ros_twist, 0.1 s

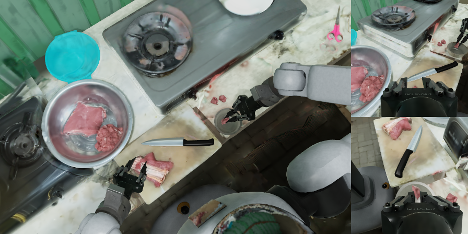R 283 -283 183, 16 55 -82, 96 -28 0, 12. L 319 52 292, 43 -61 -67, -82 -57 0, 35. Camera 120 57 1386, 22 -16 -96, -58 -81 0

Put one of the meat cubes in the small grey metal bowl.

right_twist: {linear: {x: -0.007, y: 0.002, z: -0.092}, angular: {x: 0.00, y: 0.00, z: 0.00}}
right_gripper: {position: 0.000}
left_twist: {linear: {x: 0.000, y: 0.000, z: 0.000}, angular: {x: 0.00, y: 0.00, z: 0.00}}
left_gripper: {position: 0.036}
